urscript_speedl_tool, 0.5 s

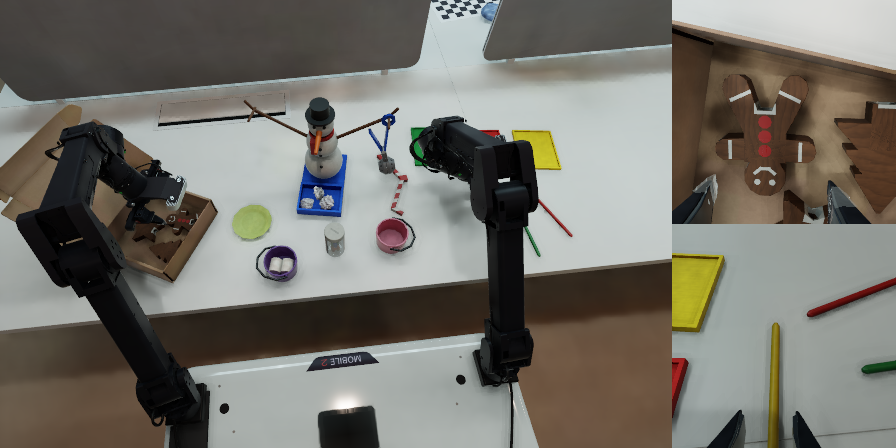R 371 776 559, 86 50 1, 1 -1 -100, 26. L -408 747 464, 26 97 2, -15 6 -99, 56. Camera 824, -2 87 49, 100 2 0

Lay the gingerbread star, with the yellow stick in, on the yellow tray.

speedl(in_tool([0.000, 0.000, 0.000, 0.00, 0.00, 0.00]), a=5) # right
rq_move(180) # right
speedl(in_tool([-0.065, 0.021, -0.005, -0.08, -0.09, 0.20]), a=5) # left
rq_move(92) # left
